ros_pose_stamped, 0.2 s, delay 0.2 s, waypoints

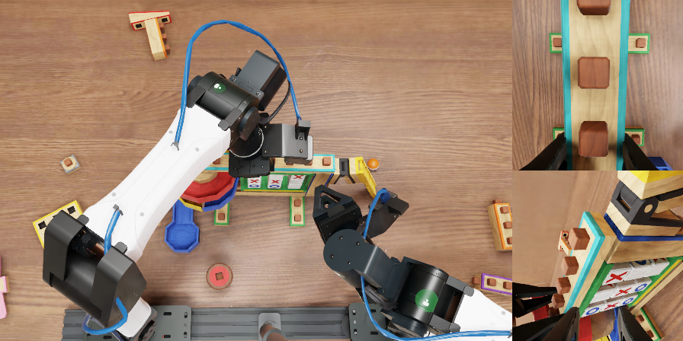R 205 -83 210, 81 29 -51, -41 -34 -85, 25. L 273 16 193, -1 -28 -96, -100 2 0, 31. Camera 26 42 910, 31 -2 -95, -1 -100 2
right_pose: {position: {x: 0.2050, y: -0.0834, z: 0.2101}, orientation: {x: -0.752, y: 0.435, z: -0.321, w: 0.377}}
right_gripper: {position: 0.0250}
left_pose: {position: {x: 0.2731, y: 0.0157, z: 0.1928}, orientation: {x: 0.692, y: -0.708, z: 0.097, w: 0.102}}
left_gripper: {position: 0.0311}

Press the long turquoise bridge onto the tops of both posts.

right_pose: {position: {x: 0.2045, y: -0.0835, z: 0.2110}, orientation: {x: -0.751, y: 0.435, z: -0.320, w: 0.380}}
right_gripper: {position: 0.0247}
left_pose: {position: {x: 0.2733, y: 0.0156, z: 0.1900}, orientation: {x: 0.691, y: -0.709, z: 0.097, w: 0.103}}
left_gripper: {position: 0.0534}
